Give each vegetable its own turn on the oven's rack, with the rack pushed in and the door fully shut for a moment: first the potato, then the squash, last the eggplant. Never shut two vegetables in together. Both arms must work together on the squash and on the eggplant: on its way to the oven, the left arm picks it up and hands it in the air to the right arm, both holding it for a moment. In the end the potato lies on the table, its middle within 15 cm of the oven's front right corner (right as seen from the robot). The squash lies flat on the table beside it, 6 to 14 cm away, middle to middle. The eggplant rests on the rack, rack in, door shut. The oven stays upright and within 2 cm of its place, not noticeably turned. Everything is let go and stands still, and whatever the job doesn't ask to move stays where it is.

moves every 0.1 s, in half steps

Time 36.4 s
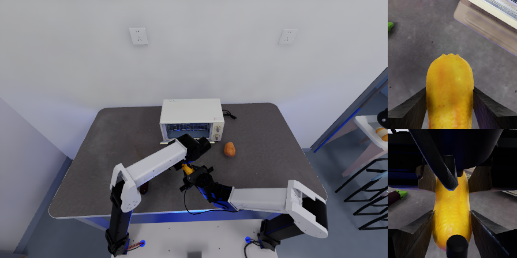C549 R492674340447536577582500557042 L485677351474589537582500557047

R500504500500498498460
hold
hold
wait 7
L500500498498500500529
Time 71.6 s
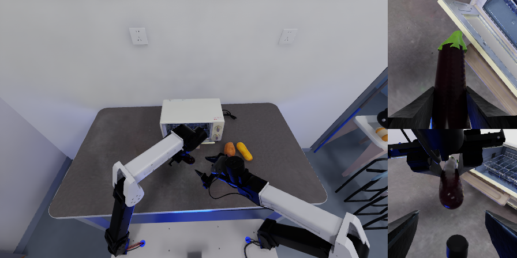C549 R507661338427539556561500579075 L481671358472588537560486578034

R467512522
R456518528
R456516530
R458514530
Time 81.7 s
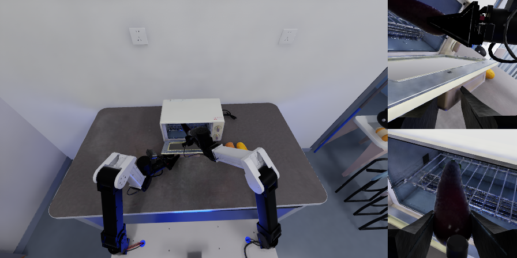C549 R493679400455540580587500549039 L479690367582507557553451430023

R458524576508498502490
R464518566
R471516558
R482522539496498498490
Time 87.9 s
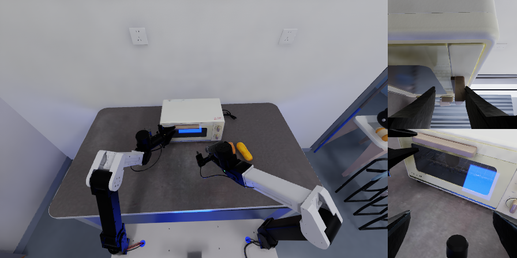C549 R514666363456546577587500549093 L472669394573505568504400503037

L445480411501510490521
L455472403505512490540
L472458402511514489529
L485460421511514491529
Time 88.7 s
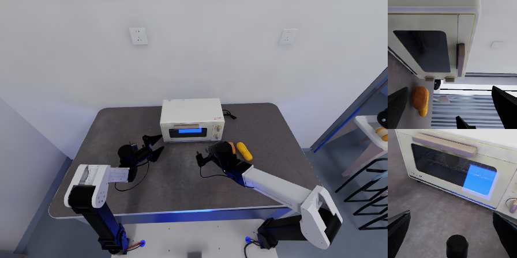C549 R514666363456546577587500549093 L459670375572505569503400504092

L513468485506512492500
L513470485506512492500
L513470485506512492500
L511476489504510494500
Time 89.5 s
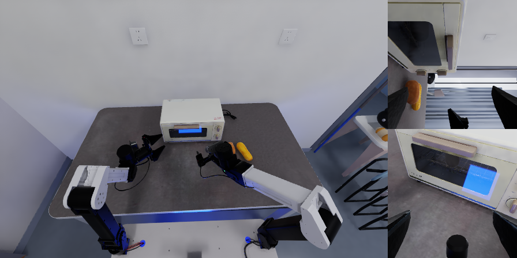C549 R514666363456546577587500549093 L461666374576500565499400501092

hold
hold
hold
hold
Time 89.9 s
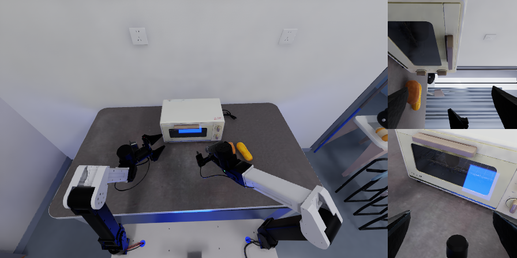C549 R514666363456546577587500549093 L461666374576500565499400501092

hold
hold
hold
hold
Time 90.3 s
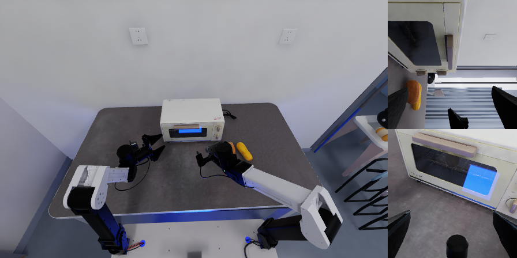C549 R514666363456546577587500549093 L461666374576500565499400501092

hold
hold
hold
hold
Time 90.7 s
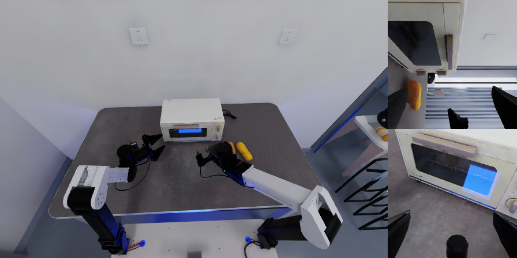C549 R514666363456546577587500549093 L461666374576500565499400501092

done
